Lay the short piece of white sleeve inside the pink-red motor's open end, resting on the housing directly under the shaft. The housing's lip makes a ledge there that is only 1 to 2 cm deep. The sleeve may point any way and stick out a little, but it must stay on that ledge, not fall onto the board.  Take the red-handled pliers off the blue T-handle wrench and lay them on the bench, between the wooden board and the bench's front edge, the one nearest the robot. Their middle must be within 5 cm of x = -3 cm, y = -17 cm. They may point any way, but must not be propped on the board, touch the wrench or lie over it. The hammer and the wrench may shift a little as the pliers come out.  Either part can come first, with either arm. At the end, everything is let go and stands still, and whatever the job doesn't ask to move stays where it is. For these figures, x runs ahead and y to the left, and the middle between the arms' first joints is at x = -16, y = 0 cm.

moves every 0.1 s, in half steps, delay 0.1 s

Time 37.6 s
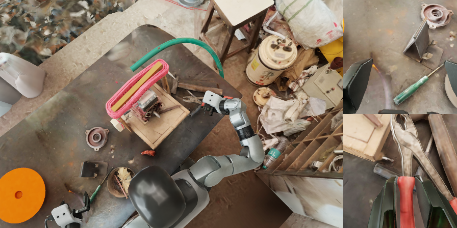C575 R533735319437573527538498593019e571699262 L408720225473559576593497536082e448719178

R497494503
hold
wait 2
R496500489502494501490
R489500478502488501490
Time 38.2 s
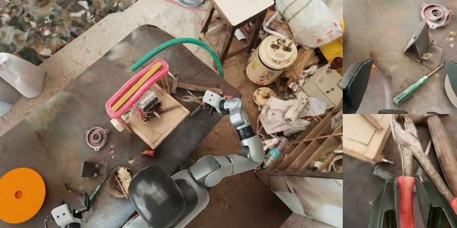C575 R532735319437572528537497593019e571699262 L408720225473559576593497536082e448719178

R487502469500484500490
R485502467500482500490
R488504467500484500490
R490504474500486500490
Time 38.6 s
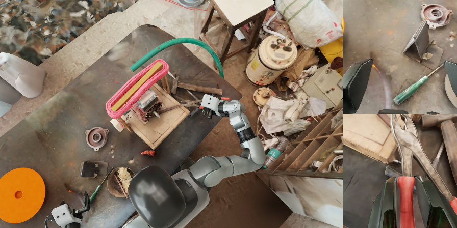C575 R530734315434571522529497596019e572699260 L408720225473559576593497536082e448719178

R492506472500486497490
R490506471500486497490
R488508464498484499490
R488508464498484499490
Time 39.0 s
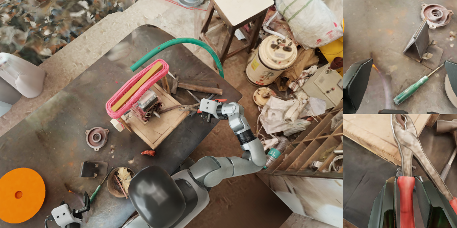C575 R527734310432571517520497598019e572699259 L408720225473559576593497536082e448719178

R488508464498482499490
R491508470498486499490
R491508470500486500490
R491510467498486499490
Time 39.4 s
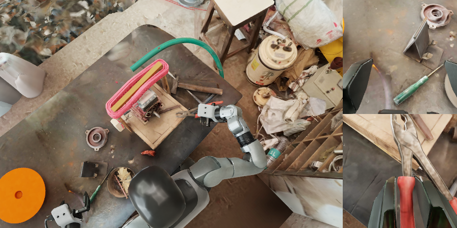C575 R525735305430571510511496599019e573699257 L408720225473559576593497536082e448719178

R488508464498484499490
R488508464498484499490
R489510463498484499490
R493510468498486499490
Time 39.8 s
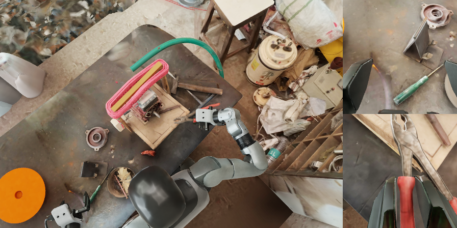C575 R523735300430571504501496600019e573698256 L408720225473559576593497536082e448719178

R491508467498486499490
R491508467498486499490
R489510463498484499490
R489510463498484499490
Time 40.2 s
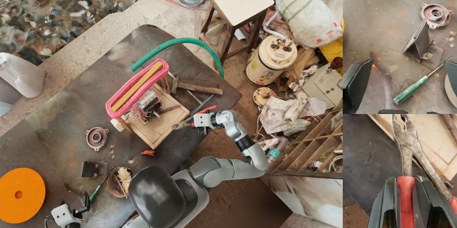C575 R521736295430571498492495600019e573698254 L408720225473559576593497536082e448719178

R488510461497484500490
R491508467496486499490
R491508467496486499490
R490508466497486497490
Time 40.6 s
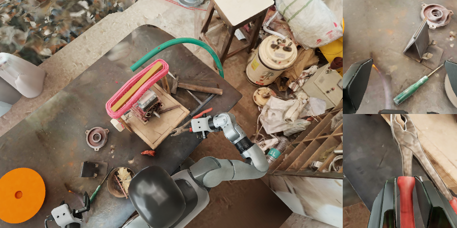C575 R519736290430571492483495599019e573698254 L408720225473559576593497536082e448719178

R488510461498484499490
R489510460498484499490
R488510461498484499490
R490508466496486499490
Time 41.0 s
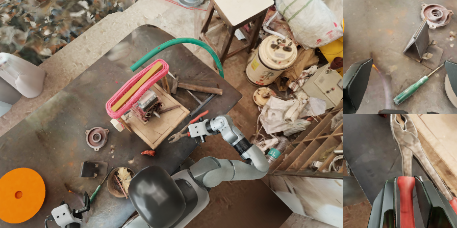C575 R516737285432571485474495596019e574698253 L408720225473559576593497536082e448719178

R490510466496486499490
R490512466496486499490
R488512461497484500490
R488514461498484499490
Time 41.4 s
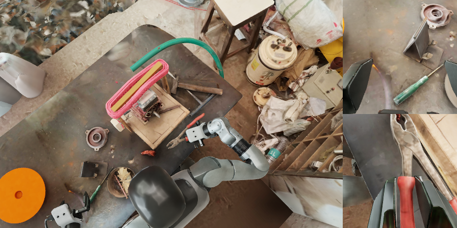C575 R514738280433571479466496594019e574698253 L408720225473559576593497536082e448719178

R485512462498484499490
R486512463496486499490
R487520469496490499490
R489528475497494500490
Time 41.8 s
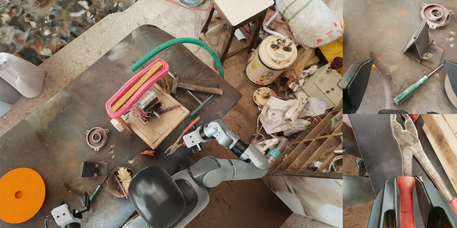C575 R512739275435572474458496591019e573698254 L408720225473559576593497536082e448719178

R489530478e498502506
R492528478496496499490e499500507
R492526481
R492524481496496499490
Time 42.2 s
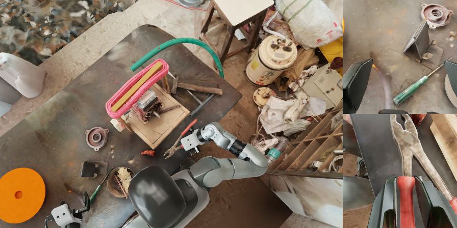C575 R510743273436572472456495589019e573698255 L408720225473559576593497536082e448719178

R494522482
R497522482
R496518483
R494518485
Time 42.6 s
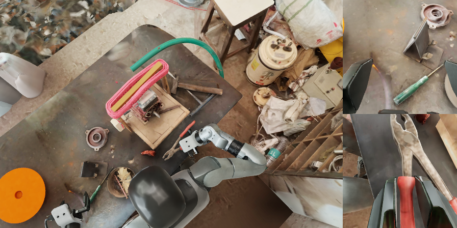C575 R509746272437572471454495589019e572700256 L408720225473559576593497536082e448719178

R494516485497498500490
R496514483
R499514486
R497512487
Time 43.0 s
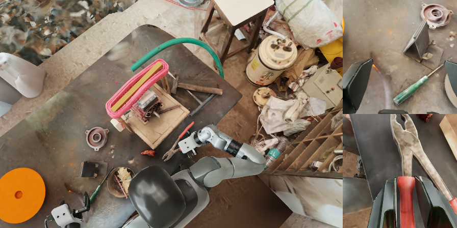C575 R508748271437572471453495588019e572701257 L408720225473559576593497536082e448719178

R499512489
R499512489
R499512489
R499512489
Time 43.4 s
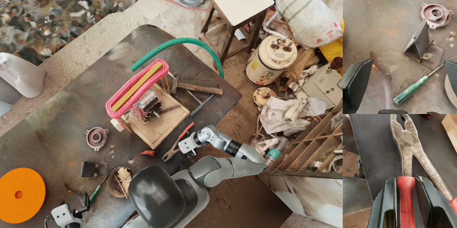C575 R508750271437572471453495588019e572702257 L408720225473559576593497536082e448719178

R499514489
R499514489
R499512489
R500512487
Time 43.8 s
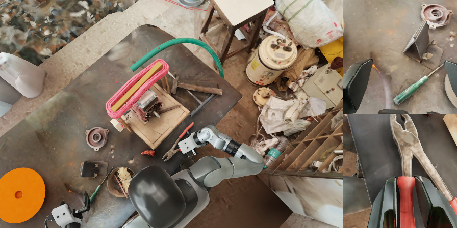C575 R508751271437572471454495588019e571702257 L408720225473559576593497536082e448719178

R499510489
R497508487
R497506487
R497504487
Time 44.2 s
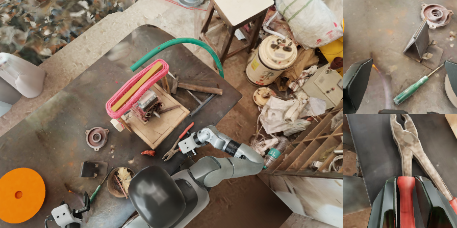C575 R508752271437572471454495588019e571703257 L408720225473559576593497536082e448719178

R497502487
R497502487
R497502487
R497502487
R497502487
R497502487
R499502489
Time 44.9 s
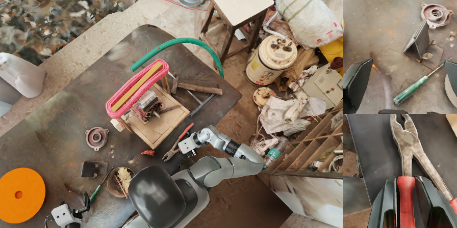C575 R508753271437572471454495589019e571703256 L408720225473559576593497536082e448719178

R499502492
R499502494
R501500496
R501502496
R501500496
R501500496
R501500496
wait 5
R500500497497500500518
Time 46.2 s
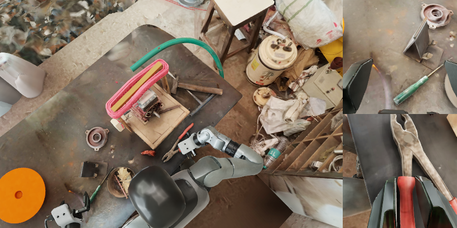C575 R508753270437572471453495588019e571703256 L408720225473559576593497536082e448719178

R500500497497500500518
R501502498497500500514
R502504501
R502504501
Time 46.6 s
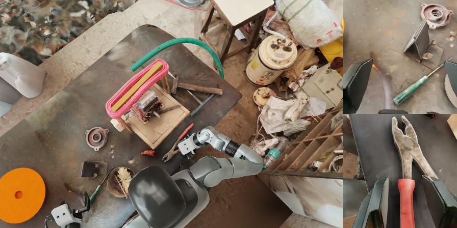C575 R507752270436571470453495588036e571703256 L408720225473559576593497536082e448719178

R504504501
R504504501
R504484501
R503464503
R512436517
